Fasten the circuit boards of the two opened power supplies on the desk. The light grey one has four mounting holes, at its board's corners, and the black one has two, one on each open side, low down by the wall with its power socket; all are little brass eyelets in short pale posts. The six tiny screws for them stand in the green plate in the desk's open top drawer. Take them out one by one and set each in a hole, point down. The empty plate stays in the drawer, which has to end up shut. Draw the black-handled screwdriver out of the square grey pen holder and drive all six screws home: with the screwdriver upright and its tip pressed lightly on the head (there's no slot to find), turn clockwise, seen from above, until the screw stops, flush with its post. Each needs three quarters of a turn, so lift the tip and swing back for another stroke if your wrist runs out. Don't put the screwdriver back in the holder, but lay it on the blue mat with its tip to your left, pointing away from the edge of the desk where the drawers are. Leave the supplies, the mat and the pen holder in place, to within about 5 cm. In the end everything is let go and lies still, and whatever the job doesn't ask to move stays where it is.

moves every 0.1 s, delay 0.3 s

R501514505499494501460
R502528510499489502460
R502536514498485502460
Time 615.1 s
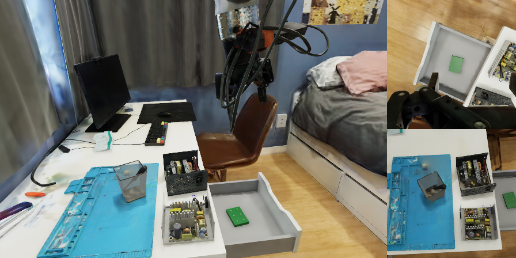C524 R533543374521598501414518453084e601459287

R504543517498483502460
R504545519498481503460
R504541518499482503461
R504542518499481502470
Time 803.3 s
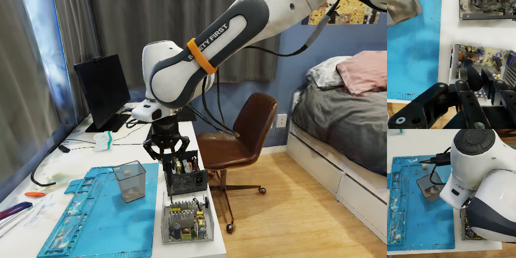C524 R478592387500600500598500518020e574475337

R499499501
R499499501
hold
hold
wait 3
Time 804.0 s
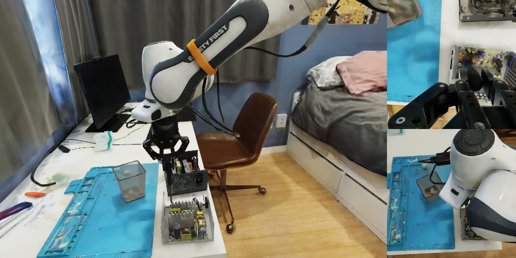C524 R478592387500600500598500517020e574476337

R500500499499501500490
R500501499499502500490
hold
hold
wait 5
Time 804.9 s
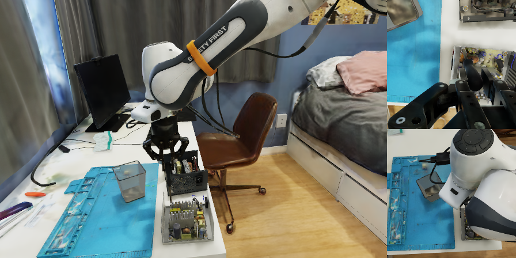C524 R478592388500600500599500516020e574476337

hold
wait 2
R501500499500501500490
R501501499500502500490
hold
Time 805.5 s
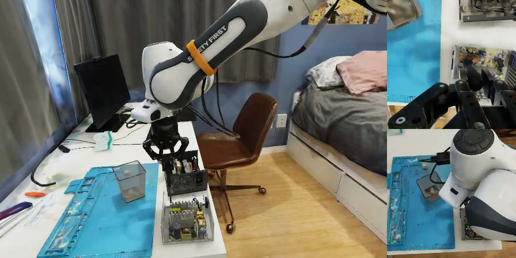C524 R478592387500600500599500515020e574476337

hold
hold
hold
hold
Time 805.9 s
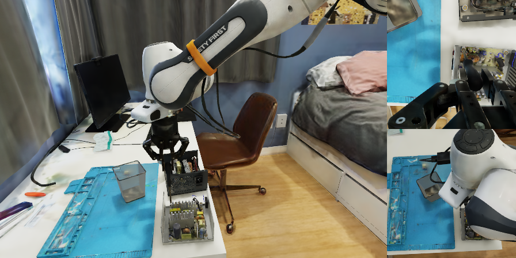C524 R478592387500600499599500514020e574476337

hold
hold
hold
R501501500500502500490
R501502500
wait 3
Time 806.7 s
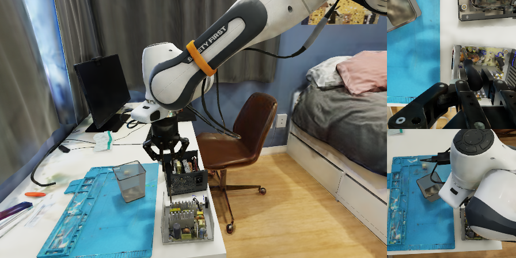C524 R478593387500600499599500513020e574476337

hold
R500501500500502500490
R500502500500503500490
hold
hold
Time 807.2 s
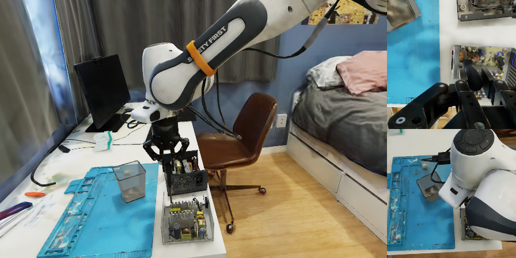C524 R478593387500600499599500512020e574476337

hold
hold
hold
R500502500500503500490
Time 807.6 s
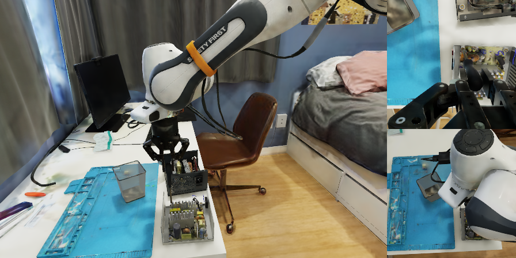C524 R478593387500600499600500510020e574476337

R501502500500506500490
R501502500501512500490
R502502499501516500490
R503502499501520500490
R504502499500523500490
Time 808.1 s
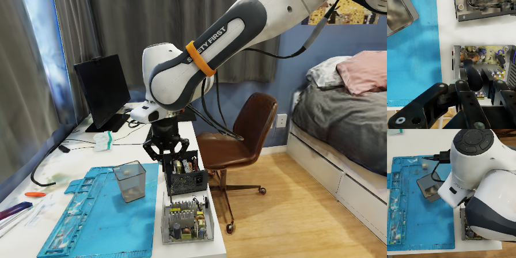C524 R478593387500600499600500505020e573476337

R505502499500525500490
R506503498500525500490
R506503498501526500490
R506503498501526500490
